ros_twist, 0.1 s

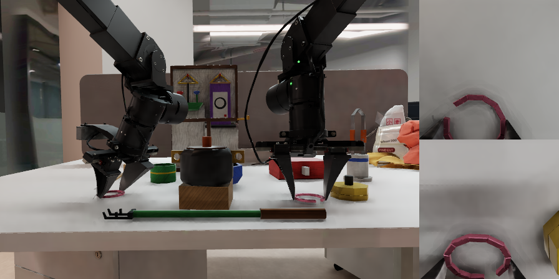R 402 -164 16, -11 1 -99, -12 -99 0, 48. L 449 184 14, 20 45 -87, 91 -41 -1, 48. Camera -32 -14 118, 100 3 -3, 3 -100 -2

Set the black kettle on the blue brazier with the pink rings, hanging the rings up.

right_twist: {linear: {x: -0.007, y: 0.029, z: 0.087}, angular: {x: 0.40, y: -0.36, z: 0.25}}
right_gripper: {position: 0.003}
left_twist: {linear: {x: -0.021, y: -0.035, z: 0.069}, angular: {x: -0.53, y: -0.14, z: -0.26}}
left_gripper: {position: 0.003}
